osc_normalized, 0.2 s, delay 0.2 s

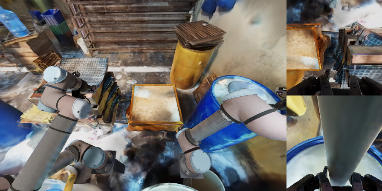R 331 -921 1041, 0 0 -100, -26 97 0, 47. L 374 384 1164, 48 -2 -88, 0 100 -2, 40. Camera -109 -3 1724, 62 4 -78, 4 -100 -2

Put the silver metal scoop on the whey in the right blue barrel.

[0.000, 0.000, -0.003, 0.000, 0.000, 0.000, 0.86, 0.000, 0.000, 0.000, 0.000, 0.000, 0.000, 0.08]
